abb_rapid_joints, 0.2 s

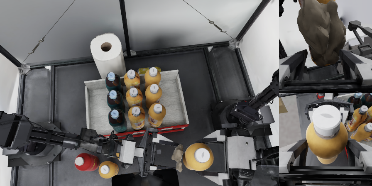R joints 52 -10 -25 -42 97 46, -164 -151 496, 15 72 -68, 98 -19 2, 66. L joints -15 7 7 0 -20 6, -154 -111 397, -25 -96 10, -96 24 -10, 58. Camera -180 -4 1062, 34 -2 -94, -12 -99 -2
T_ROB_R: MoveAbsJ [51.9,-9.9,-24.8,-42.0,96.7,46.3], vmax, fine, tool0;
T_ROB_R: g_MoveTo 66.0;
T_ROB_L: MoveAbsJ [-15.3,6.6,7.4,0.0,-20.0,6.2], vmax, fine, tool0;
T_ROB_L: g_MoveTo 57.6;

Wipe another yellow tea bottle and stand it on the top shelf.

T_ROB_R: MoveAbsJ [52.8,-11.4,-22.6,-43.3,95.6,47.5], vmax, fine, tool0;
T_ROB_R: g_MoveTo 25.4;
T_ROB_L: MoveAbsJ [-15.4,9.9,13.0,0.0,-28.0,6.3], vmax, fine, tool0;
T_ROB_L: g_MoveTo 16.8;
